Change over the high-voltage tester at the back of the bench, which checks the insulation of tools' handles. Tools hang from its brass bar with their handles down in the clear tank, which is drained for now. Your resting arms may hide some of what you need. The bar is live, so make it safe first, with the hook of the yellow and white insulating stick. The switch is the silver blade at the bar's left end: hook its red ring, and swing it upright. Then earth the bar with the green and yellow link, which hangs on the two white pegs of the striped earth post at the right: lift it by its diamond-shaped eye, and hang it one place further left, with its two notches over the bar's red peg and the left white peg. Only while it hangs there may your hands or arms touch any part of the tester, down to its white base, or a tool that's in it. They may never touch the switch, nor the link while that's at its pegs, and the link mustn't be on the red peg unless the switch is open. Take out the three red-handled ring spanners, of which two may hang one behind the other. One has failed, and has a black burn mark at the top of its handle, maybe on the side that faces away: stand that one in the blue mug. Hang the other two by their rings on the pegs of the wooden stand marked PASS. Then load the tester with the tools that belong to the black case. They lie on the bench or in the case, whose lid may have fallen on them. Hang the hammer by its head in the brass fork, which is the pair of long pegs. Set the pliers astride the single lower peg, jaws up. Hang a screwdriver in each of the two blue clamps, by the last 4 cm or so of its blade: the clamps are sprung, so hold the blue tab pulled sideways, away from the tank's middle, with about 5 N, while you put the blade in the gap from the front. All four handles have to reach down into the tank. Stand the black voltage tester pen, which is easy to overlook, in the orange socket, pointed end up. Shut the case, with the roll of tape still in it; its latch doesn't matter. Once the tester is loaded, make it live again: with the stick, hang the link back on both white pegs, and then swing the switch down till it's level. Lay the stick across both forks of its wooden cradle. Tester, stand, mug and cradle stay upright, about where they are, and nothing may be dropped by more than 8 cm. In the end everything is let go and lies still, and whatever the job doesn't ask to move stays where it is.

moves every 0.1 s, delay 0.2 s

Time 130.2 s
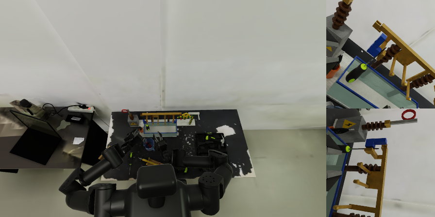C562 R492776342463521591593500538026e593741278 L451778346523557579556558441017e378735248

R554477502496502498500 L493516478498515521500
R552477512497502498500 L493517477498516521500
R549478519496502498500e531463480 L493516476497517520500
R542479526497502498500e522470485 L492517476496517520500
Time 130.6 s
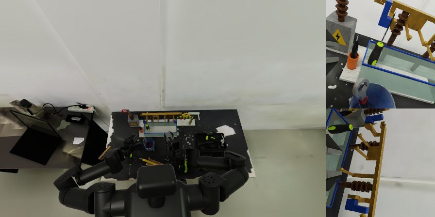C562 R513769343465529589593500536026e609727273 L448784337521566572522569431017e374727252

R535484527497502498500 L492517477497517520500
R526488522 L493517476497518519500
R520489518 L493518475496518518500
R511496510 L491517476496518518500
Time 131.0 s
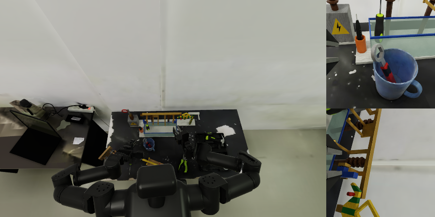C562 R526762353467533588594500535026e617716268 L445790327518575564484567427017e371720253

R506499505 L491517476496518518500
R503501501 L490516476495519518500
R502500501 L491516475495520517500
R502500501 L490514476496520516500
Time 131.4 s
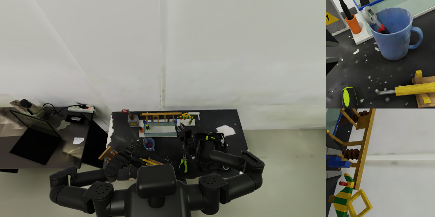C562 R528761355467533588594500535026e618714268 L442796317514582555449553432017e369716251

R502500501 L490514475495519516500
R502500501 L491513476495520515500
R502500501 L492512476495521514500
R502500501 L491511476494521514500
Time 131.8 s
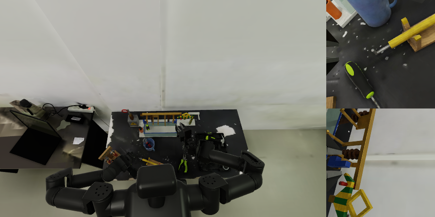C562 R528761355467533588594500535026e618714268 L440801307510588546421535449017e367713249

L492511476494521514500
L492511477495522512500
L493511476494522511500
L492510479494519510500
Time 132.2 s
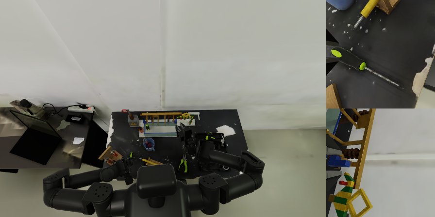C562 R529761355468533589594500534026e618714268 L437806296506593535404515475017e367711248

L494508482495517509500
L496506487497513507500
L497505491498510505500
L498503495499505503500
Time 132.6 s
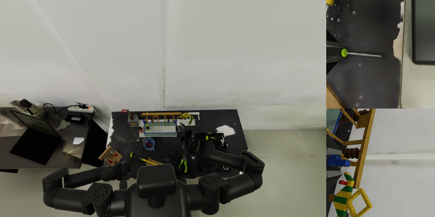C562 R529761355468533589594500534026e618714268 L435809288502596527400502500017e367710248

L499501499
hold
hold
R496505510499500500500 L500510501
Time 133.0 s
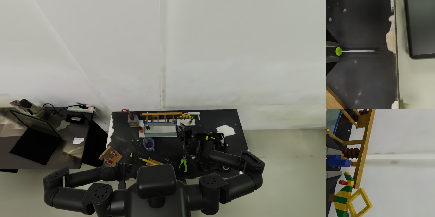C562 R529761355468533589594500534026e617715269 L435810287501597526400500503017e367711249

R493508519 L501517502
R492506518 L501517499
R494504514 L501514498
R494505512 L500513498
R494504511 L500512499
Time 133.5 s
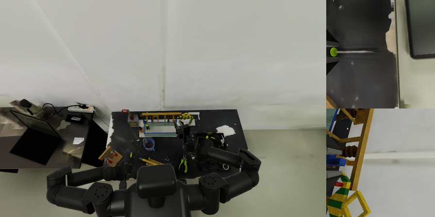C562 R527764362468534588594500534026e615717272 L435815288501596527400500503017e368714251

R495503508 L500509499
R497501504 L500508499
R498500501 L499508498
R498500499 L499509498
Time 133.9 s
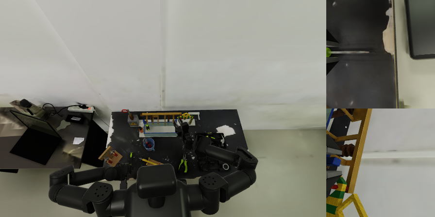C562 R526765365468534588594500534026e613719274 L435819288501596527400500503017e369716253

R498500499 L500509498
R498500499 L500508499
L500505499
L499503499
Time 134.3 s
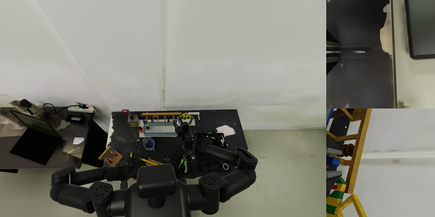C562 R526765365468534588594500534026e613719274 L435822288501596526400500503017e370717253

L500502498
L500501498
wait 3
R500500500500500500474 L500501499499500500483
R500500500500500500474 L500501499499500500483
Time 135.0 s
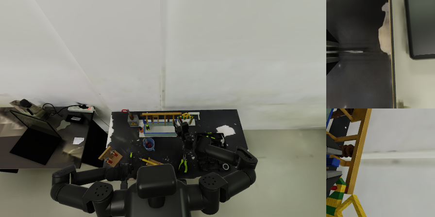C562 R525765365468534588594500534026e613719274 L435822288501596526400500503017e370717253

R500500500500500500485 L500500500500500500492
R500500500500500500486
R500500500500500500486
R500500500500500500486
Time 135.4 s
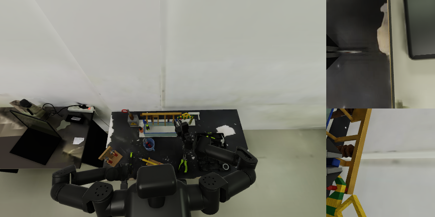C562 R525765365468534588594500534015e613719274 L435822288501597526400500503003e369716253

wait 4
R502500500 L499484500
R505500500 L499469500
R507500500 L502461505501499499498
R509500500 L505462507502499498498
R509500500 L511466511508494491498
R509500500 L516470514513489485498
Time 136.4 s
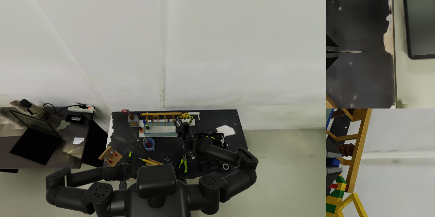C562 R527765365467534588594500535015e614718273 L436809287501597526400501501003e367711248

R506500500 L518474511513487483498
R504500500 L520475510512487482498
R503500500 L520477509510488481498
R503500500 L520477509508488479498
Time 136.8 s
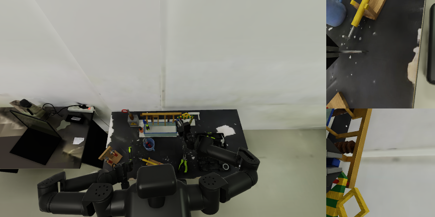C562 R528765365467534588594500535015e615718272 L443797295517587547404526487003e365707241

R503500500 L520478510507488479498
R503500500 L521479510507488480498
R503500500 L523480511505489478498
R503500500 L524481511503490477498
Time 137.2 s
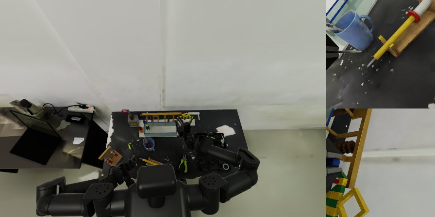C562 R528765365467534588594500535015e615718272 L451787301531572562420555476003e365707239

R503500500 L524482513503489477498
R503500500 L525482513503489477498
R503500500 L526483514501491476498
R503500500 L527483515500491476498
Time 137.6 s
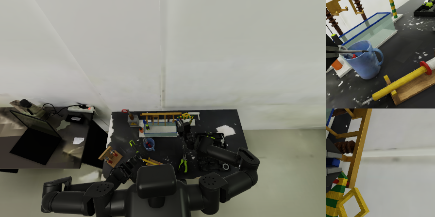C562 R528765365467534588594500535015e615718272 L461779307542556572448579469003e367714242

R503500500 L527483518500491476498
R503500500 L528484517499492476498
R503500500 L527483519498492476498
R503500500 L528483519496492475498
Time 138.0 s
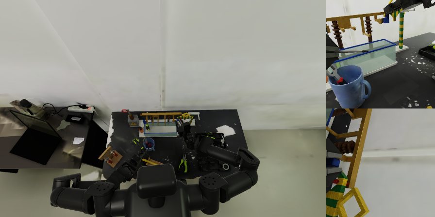C562 R528765365467534588594500535015e615718272 L471773313549540577482591464003e371723247

R503500500 L527482519496492476498
R503500500 L527482519496492476498
R503500500 L527483519494492476498
R503500500 L526483520493493476498
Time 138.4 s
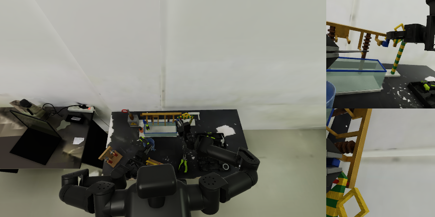C562 R528765365467534588594500535015e615718272 L482767320551528581519588458003e378733251

R503500500 L526484521493493476498
R503500500 L525486521492492477498e529533494
R503500500 L526489520490491477498e535535493
R503500500 L525492520489491477498
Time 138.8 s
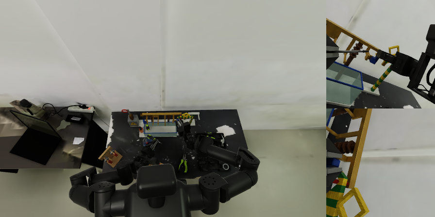C562 R528765365467534588594500535015e615718272 L493762328551520584551571452003e388744252

R503500500 L526495521489491478498
R503500500 L525498521488491478498
R503500500 L526501520487490479498
R503500500 L525504521487488480498
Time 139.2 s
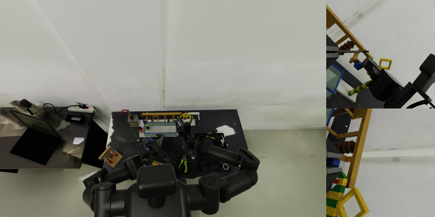C562 R528765365467534588594500535015e615718272 L505760336546518587578538451003e407758249

R503500500 L527505521486488480498
R503500500 L526506521485488481498
R503500500 L522503529489491486498
R503500500 L518501535493495491498
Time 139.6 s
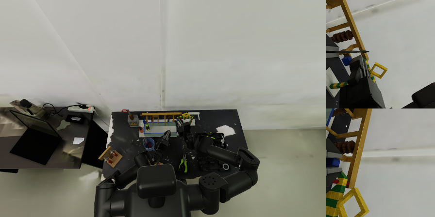C562 R528765365467534588594500535015e615718272 L515762344538524589591510459003e424764249

R503500500 L511505537498497496498
R503500500 L508510534e506494528
R503500500 L504528520e494495519
R503500500 L502540508
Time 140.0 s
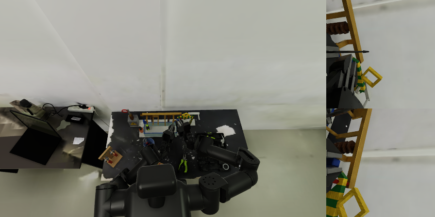C562 R528765365467534588594500535015e615718272 L520765356536526590593499463003e436765252

R503500500 L501546500
R503500500 L501542498
R503500500 L500530499e496499504
R503500500 L501523499e495498508
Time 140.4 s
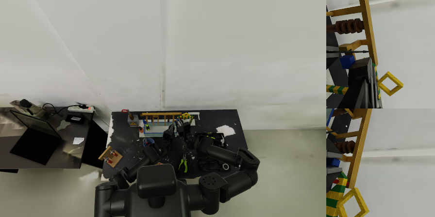C562 R528765365467534588594500535015e615718272 L520780359535525590593500464003e434764255

R503500500 L501509502
R503500500 L501502501
R503500500
R503500500
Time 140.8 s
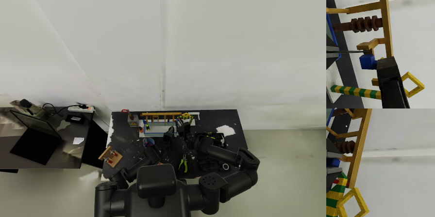C562 R528765365467534588594500535015e615718272 L521786358535526590593501463003e434764256

R503500500
R503500500
R503500500
R503500500
R503500500
R503500500
R503500500
R503500500
R503500500
R503500500 L506500504
R503500500 L510500507
R503500500 L509500506
R503500500 L504501507e498495514
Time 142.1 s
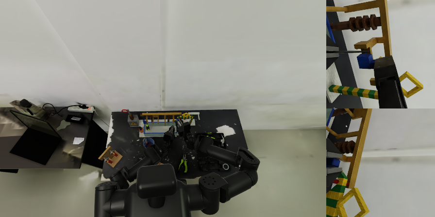C562 R528765365467534588594500535015e615718272 L523786360535526590593500464003e435763259

R503500500 L501501509e495494517
R503500500 L499500510
R503500500 L498501508
R503500500 L499502507
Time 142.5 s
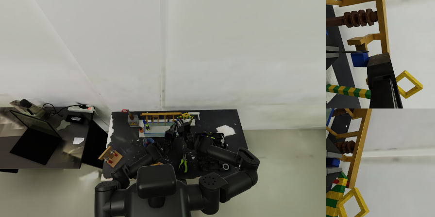C562 R528765365467534588594500535015e615718272 L524786363535525590593500463003e436762263

R503500500 L499501508
R503500500 L498500508e495494513
R503500500 L498500505e494495511
R503500500 L499500502
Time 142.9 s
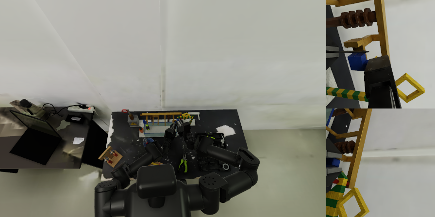C562 R528765365467534588594500535015e615718272 L524786366535526590593499464003e436761265

R503500500 L499502500
R503500500 L498502501
R503500500 L498502501
R503500500 L499502500
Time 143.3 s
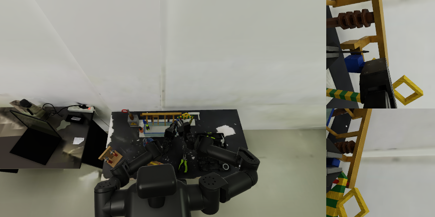C562 R528765365467534588594500535015e614718272 L523786366535526590593500463003e435760267

R503500500 L499502500
R503500500
R503500500
R503500500
R503500500
R503500500
R503500500
R500500500500501500514
R497500500500501500511
R496500500500501500509
R495501501
R498497497
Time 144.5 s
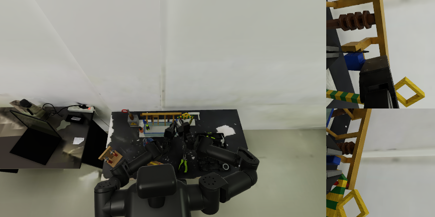C562 R527765365468534588594500534025e614718273 L523786366535525590593500464003e435760267

R503493493
R506489488
R507488486
R506490488
